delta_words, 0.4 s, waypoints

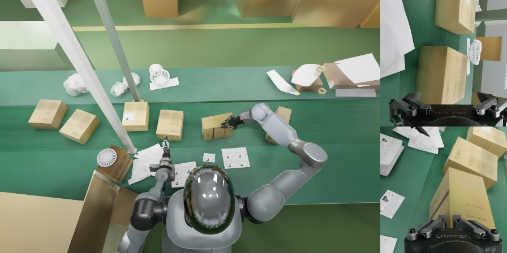R 198 1150 646, -67 73 10, -20 -31 93, 11. L -153 1198 555, -4 44 90, -6 -90 44, 102. Camera 1336, 0 87 49, 100 0 0

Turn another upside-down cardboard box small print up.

R down 21 away 1 tipaway 0 close 11 L right 0 tipaway 0 close 1
